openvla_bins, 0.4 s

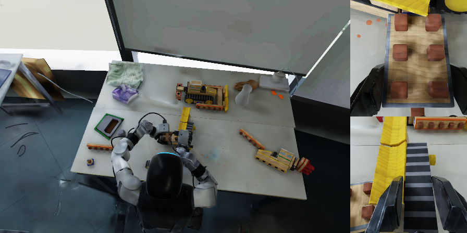R 65 97 1141, 26 -54 80, 97 16 -20, 31. L -42 119 1189, 68 39 62, -1 85 -53, 63. Camera 1107, 0 -51 -86

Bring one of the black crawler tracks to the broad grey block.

130 128 127 129 129 129 0 127 128 128 128 127 128 71
